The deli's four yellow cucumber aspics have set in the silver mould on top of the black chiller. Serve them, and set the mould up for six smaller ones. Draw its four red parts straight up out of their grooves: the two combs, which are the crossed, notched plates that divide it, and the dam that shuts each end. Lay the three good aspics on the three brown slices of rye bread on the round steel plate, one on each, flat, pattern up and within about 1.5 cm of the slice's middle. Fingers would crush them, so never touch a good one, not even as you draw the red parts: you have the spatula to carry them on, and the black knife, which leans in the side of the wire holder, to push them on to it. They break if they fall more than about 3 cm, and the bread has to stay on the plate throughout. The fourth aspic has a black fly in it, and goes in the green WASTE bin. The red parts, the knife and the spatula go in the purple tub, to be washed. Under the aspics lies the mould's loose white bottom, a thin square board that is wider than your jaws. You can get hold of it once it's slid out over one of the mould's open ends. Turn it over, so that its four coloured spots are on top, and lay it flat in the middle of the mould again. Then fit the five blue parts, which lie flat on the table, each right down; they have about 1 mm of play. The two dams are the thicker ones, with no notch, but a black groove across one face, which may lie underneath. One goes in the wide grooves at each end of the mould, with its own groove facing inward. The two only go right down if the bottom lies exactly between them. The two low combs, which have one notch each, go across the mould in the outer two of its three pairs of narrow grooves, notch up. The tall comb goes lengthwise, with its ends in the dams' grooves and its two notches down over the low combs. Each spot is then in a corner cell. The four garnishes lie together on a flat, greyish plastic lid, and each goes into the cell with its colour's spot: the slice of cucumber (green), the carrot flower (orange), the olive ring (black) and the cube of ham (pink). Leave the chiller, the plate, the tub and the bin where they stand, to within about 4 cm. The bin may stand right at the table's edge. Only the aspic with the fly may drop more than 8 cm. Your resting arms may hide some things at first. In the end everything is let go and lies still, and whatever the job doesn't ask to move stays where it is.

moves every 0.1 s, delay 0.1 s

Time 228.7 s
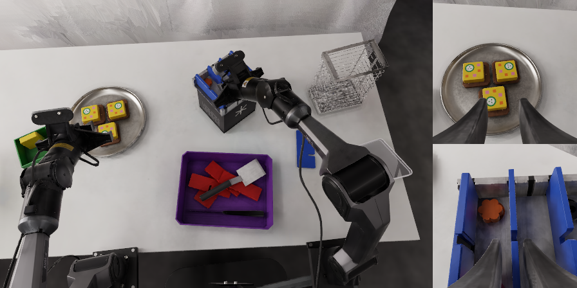C567 R500681372454570555577500564018 L413666335491565576599499512027

R527459474502507503540
R539483465498510501540
R546499460495511500523
R550507462495514500510
R552509466495515500500
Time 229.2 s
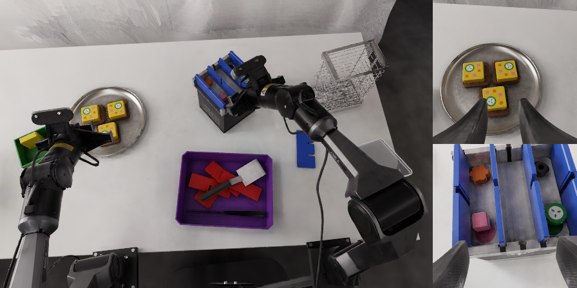C567 R514677360462576553583502556073 L413666335491565576599499512027

R553513473495518500500
R554516480495520500500
R554520485495521500500
R554522488495522499500
R553523492495523499500
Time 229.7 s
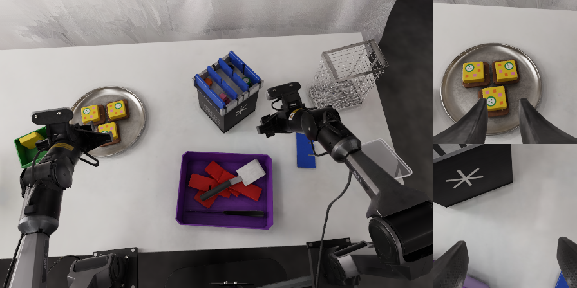C567 R538692347480587546594505533074 L413666335491565576599499512027

R553524497495524498500
R549525502496523498500
R546527505495522498500
R536522508497518499500
R529515511500515499500
